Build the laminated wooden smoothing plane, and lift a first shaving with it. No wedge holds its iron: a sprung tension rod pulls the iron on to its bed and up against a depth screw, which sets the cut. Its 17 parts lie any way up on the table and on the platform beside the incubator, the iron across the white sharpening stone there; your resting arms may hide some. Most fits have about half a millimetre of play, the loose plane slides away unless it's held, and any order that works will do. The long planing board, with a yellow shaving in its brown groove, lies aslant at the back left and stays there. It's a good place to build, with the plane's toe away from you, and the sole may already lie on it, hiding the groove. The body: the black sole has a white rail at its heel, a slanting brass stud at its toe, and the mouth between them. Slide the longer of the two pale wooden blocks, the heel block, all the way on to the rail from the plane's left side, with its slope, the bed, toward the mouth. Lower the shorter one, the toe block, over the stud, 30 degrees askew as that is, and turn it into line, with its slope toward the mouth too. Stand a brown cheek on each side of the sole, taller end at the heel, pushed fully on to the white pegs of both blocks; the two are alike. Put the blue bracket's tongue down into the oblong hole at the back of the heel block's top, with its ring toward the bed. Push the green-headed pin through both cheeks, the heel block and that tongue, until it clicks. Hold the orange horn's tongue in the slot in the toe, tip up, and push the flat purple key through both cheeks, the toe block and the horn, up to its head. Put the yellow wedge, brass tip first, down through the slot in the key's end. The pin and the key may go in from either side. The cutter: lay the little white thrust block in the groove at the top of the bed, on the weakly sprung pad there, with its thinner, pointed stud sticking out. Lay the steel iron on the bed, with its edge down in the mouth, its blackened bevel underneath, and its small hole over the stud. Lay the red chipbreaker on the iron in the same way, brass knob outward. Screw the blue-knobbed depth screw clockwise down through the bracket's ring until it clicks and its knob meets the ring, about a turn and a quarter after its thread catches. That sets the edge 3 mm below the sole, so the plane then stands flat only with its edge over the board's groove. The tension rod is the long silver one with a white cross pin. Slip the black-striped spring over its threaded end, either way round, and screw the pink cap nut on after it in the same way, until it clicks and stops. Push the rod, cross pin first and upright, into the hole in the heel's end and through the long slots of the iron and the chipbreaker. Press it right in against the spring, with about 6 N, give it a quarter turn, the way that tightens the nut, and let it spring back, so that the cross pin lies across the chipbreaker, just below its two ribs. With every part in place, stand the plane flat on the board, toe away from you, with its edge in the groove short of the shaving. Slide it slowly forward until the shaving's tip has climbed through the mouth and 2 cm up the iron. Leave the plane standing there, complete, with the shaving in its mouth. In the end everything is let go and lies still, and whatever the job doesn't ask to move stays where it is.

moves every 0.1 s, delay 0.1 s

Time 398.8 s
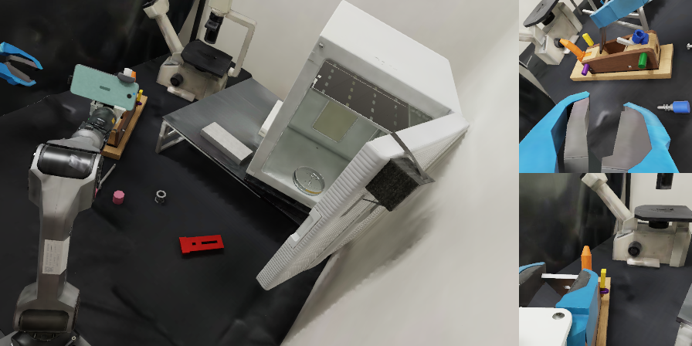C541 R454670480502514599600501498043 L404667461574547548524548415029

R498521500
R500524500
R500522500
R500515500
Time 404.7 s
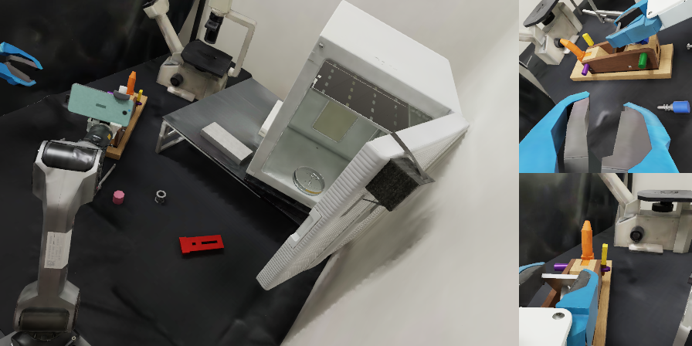C541 R453683479501515599600500499043 L404667461574547548524548415030

R501495506
R501494505
R501493504
R501492503
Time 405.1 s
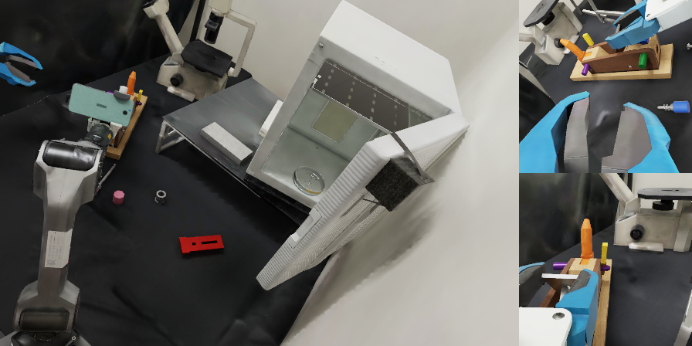C541 R453683480501515599600500499043 L404667461574547548524548415030

R501492503
R501492503
R500493503
R500492503
R500492502
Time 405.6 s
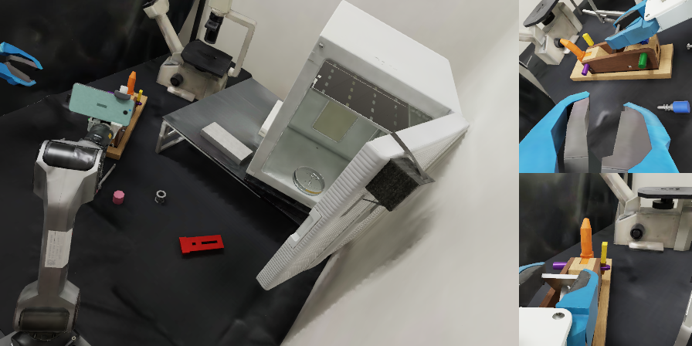C541 R453683480501516599600500499043 L404667461574547548524548415030

R500492502
R500493501
R500493501
R500493501
R500493501
R500494501
R500494501
R501494501
R500495501
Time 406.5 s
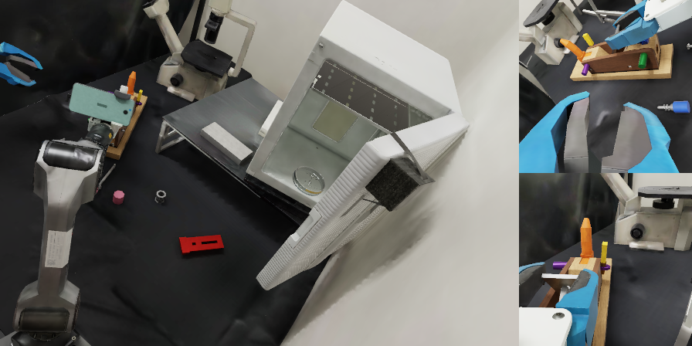C541 R453683480501516599600500499043 L404667461574547548524548415030

R500495501
R500495501
R500495501
R500495501
R500495501
R500496501
R501496501
R500496501
R500496500
R500496500
R500497498
R500497497
R500497496
R501497495
R501499494
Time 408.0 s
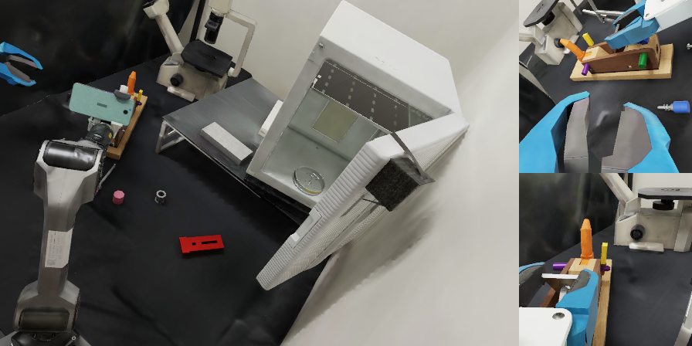C541 R453682480501515599600500499043 L404667461574547548524548415030

R500503493
R499508492501500500490
R500510492502500499490
R500511492503500499490
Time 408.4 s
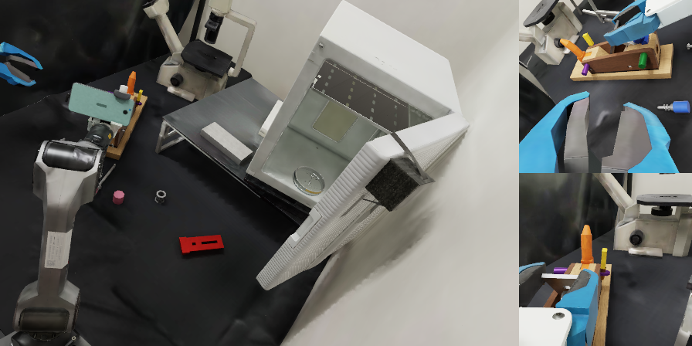C541 R453680479502511599600500498043 L404667461574547548524548415030

R500514492503500500490
R500516491502500500490
R500518491502500500490
R500517492
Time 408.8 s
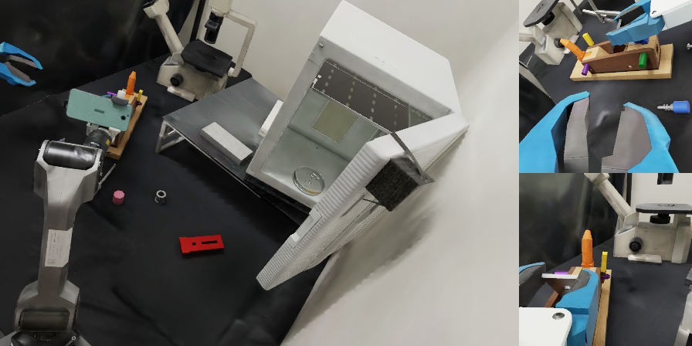C541 R453681478502505600600500498043 L404667461574547548524548415030

R500518492500500500490
R500519491500500500490
R500521491
R500523490499500499490
